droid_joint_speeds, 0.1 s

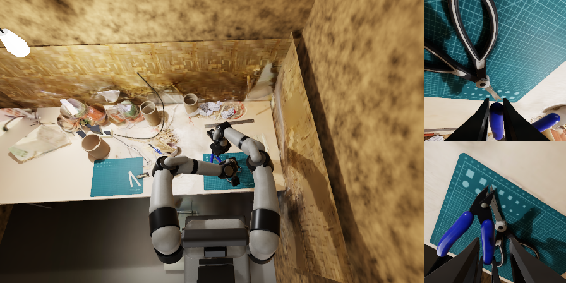R joints -78 4 -95 -50 110 62 2, 443 -28 101, -10 10 -99, 51 -85 -14, 31. L joints -71 5 -100 -94 -34 29 -75, 377 -50 70, 28 29 -92, -44 89 15, 14. Camera -12 -2 1251, 42 1 -91, -2 -100 -2

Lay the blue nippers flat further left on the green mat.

[-0.03, 0.08, 0.10, 0.23, -0.62, 0.13, -0.61, 0.64, -0.06, 0.76, -0.15, -0.49, 0.00, -0.14, 0.59, 1.00]
